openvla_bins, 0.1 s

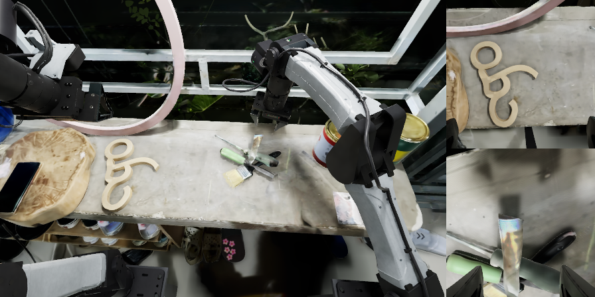R 131 -74 672, -5 54 84, 95 28 -12, 57. L -275 -72 440, 8 12 99, 100 4 -8, 98. Camera 629, -4 -56 -83

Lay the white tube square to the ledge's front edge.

128 128 128 128 128 128 147 128 128 128 128 128 128 255
